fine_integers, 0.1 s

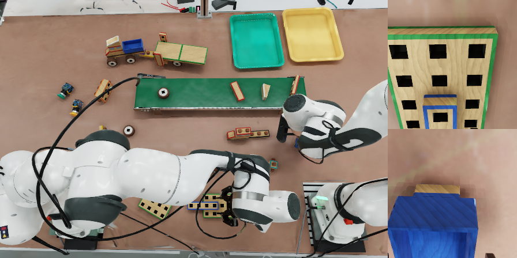R 234 -455 36, -16 -47 -87, 96 -28 -2, 74. L -25 -57 72, 0 50 -86, -100 -1 0, 53. Camera -22 4 1024, 31 4 -95, 1 -100 -4
23357,-45490,3621,22270,16709,-6090,7429,-2512,-5712,7228,-19386,19132,5199,5290

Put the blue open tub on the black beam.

23177,-46070,3253,22183,16587,-5961,7437,-2510,-5697,7240,-19364,19149,5211,5331
